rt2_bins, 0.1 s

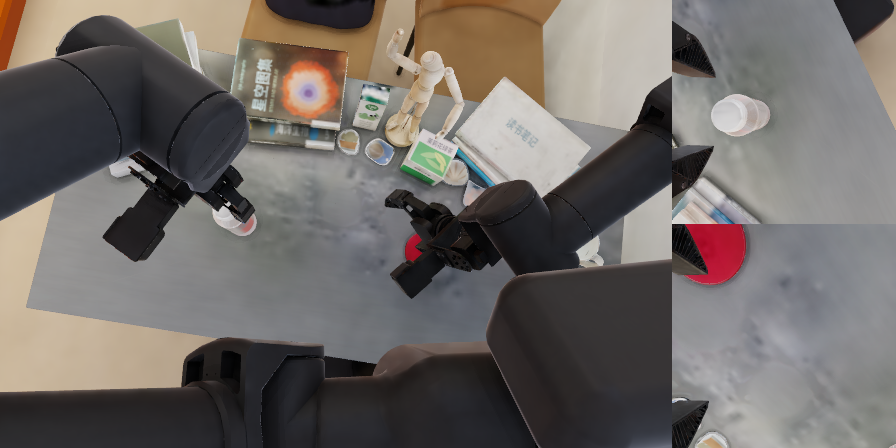R 244 20 71, 22 27 -94, 72 61 34, 104. L 254 332 239, -5 4 -100, 59 81 0, 65. Camera 136 190 883, 12 -5 -99, -1 -100 5

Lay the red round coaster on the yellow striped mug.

0 121 122 125 127 140 137 8 128 128 128 128 128 128 100
